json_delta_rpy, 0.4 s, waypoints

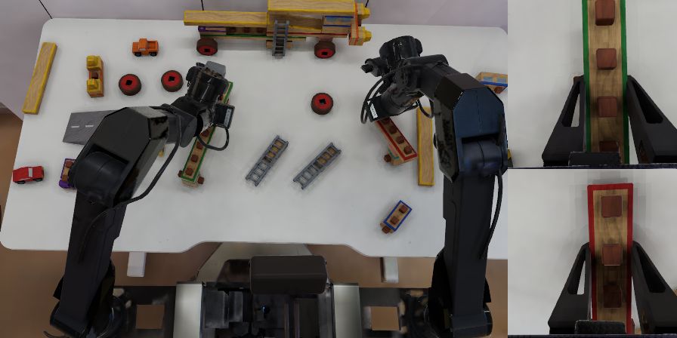R 446 -260 32, 16 5 -99, 33 -95 0, 31. L 455 115 50, 57 -18 -80, -31 -95 0, 31. Camera -1 33 954, 32 0 -95, 0 -100 0

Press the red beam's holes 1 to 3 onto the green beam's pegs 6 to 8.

{"right": {"position": {"x": 0.2, "y": -0.2, "z": 0.1}, "rotation": {"roll": 0.1, "pitch": 0.0, "yaw": 0.0}, "grip": 0.00}, "left": {"position": {"x": -3.8, "y": -1.6, "z": 10.8}, "rotation": {"roll": 0.4, "pitch": 0.9, "yaw": 0.1}, "grip": 0.00}}
